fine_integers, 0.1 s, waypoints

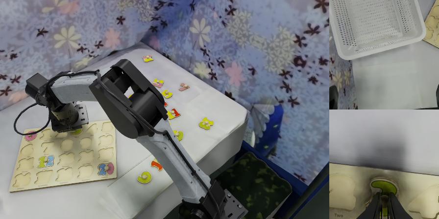R 479 -94 31, 32 -14 -94, -36 -93 1, 10. L 267 275 313, 48 1 -88, 1 -100 0, 98. Camera -130 6 707, 54 -41 -74, -61 -80 0
47937,-9408,3088,29654,-5478,5334,954,26721,27517,31343,-30364,-87,-7826,9820

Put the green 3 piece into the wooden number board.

47902,-9458,2531,29626,-5463,5257,0,26744,27511,31376,-30360,-89,-7852,9820
